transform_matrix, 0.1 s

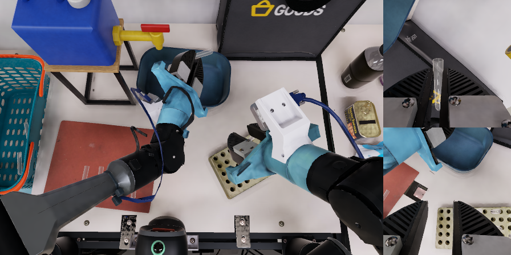R 235 -122 373, 47 38 -80, 48 -87 -13, 29. L 422 -25 322, 95 -22 -21, 30 55 78, 9. Camera 112 -23 849, 28 0 -96, 0 -100 0
right matrix: 0.742 0.480 0.468 0.235 0.323 -0.868 0.378 -0.122 0.588 -0.129 -0.799 0.373; gripper: 0.029
left matrix: 0.054 0.304 0.951 0.422 0.803 0.552 -0.223 -0.025 -0.593 0.776 -0.215 0.322; gripper: 0.009

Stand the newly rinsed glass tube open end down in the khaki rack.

right matrix: 0.678 0.579 0.452 0.237 0.344 -0.794 0.501 -0.100 0.649 -0.184 -0.738 0.397; gripper: 0.030
left matrix: -0.150 0.338 0.929 0.424 0.401 0.880 -0.256 -0.021 -0.904 0.334 -0.268 0.331; gripper: 0.000
